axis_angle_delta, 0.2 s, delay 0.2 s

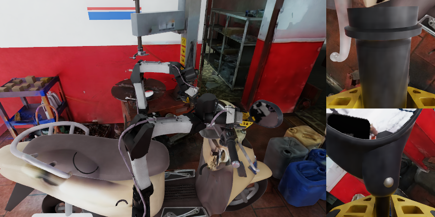R 455 -233 390, 94 -35 6, -20 -67 -71, 10. L 330 242 226, 43 0 -90, -79 -49 -38, 32. Camera 57 -787 817, 8 84 -53, 100 -9 0

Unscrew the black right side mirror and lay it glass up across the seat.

right position: 1.1 0.5 -0.1; rotation: 0.15 -0.03 0.99 23.2; gripper: 0.0
left gripper: 0.0
